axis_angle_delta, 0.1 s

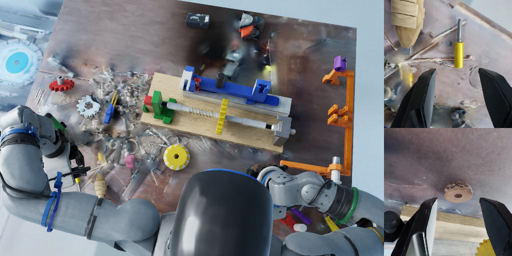R 194 -85 23, 39 16 -91, -37 93 1, 42. L 113 345 41, -21 -13 -97, -49 87 -2, 41. Camera -1 41 859, 31 6 -95, 19 -98 0

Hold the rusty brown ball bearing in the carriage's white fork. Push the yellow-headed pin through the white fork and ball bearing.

right position: 0.0 0.0 -0.8; rotation: -0.47 0.87 0.14 0.4; gripper: 4.2
left position: -0.5 0.0 -1.2; rotation: 0.89 -0.41 0.18 0.7; gripper: 4.2
